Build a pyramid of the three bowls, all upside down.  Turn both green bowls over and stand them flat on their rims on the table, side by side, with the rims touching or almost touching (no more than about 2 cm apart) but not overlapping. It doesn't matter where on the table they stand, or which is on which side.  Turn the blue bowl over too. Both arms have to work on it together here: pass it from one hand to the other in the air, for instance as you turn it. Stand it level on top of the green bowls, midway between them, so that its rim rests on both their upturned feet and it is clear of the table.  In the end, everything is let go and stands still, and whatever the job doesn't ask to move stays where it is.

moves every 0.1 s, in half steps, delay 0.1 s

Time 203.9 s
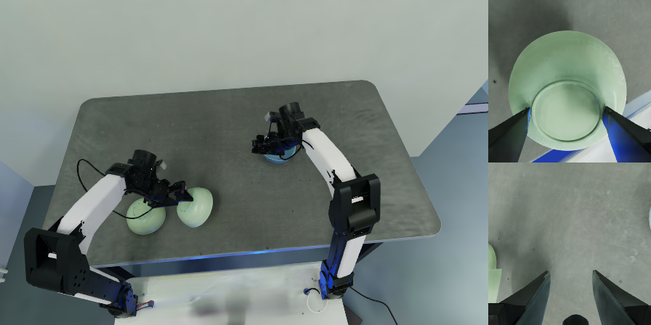C557 R509698388445580525583547531034 L451709346552585506585449493061

R517546532514500458500 L481530481498508543490
R515542530514500459500 L484528484496508541490
R511526519508502473500 L490518487496504527490
R509522519508502475500 L490514489496502525490
R507522519510502472500 L493512493498502529490
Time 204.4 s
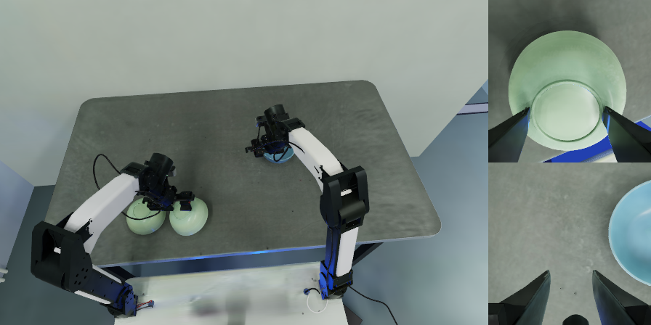C557 R512706394467589532591522534034 L448715344529596503595472487061

R506522515508500475500 L495512493498502527490
R504518514508500475500 L493510493498502525490
R504514514510502474500 L493508493496502525490
R504516512508502475500 L493506493496502525490
R503510510506502483500 L493504493497500519490
